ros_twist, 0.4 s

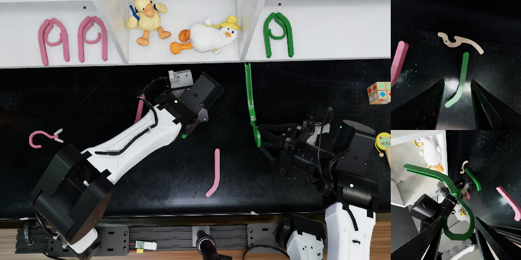R 222 -168 193, 53 72 -45, -56 -11 -82, 46. L 337 0 66, 43 -1 -90, 14 -99 7, 40. Camera 67 -9 891, 24 -2 -97, -2 -100 1

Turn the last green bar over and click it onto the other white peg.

right_twist: {linear: {x: 0.000, y: -0.002, z: 0.001}, angular: {x: 0.00, y: 0.00, z: 0.00}}
right_gripper: {position: 0.001}
left_twist: {linear: {x: 0.005, y: -0.008, z: -0.011}, angular: {x: 0.01, y: -0.01, z: -0.04}}
left_gripper: {position: 0.040}
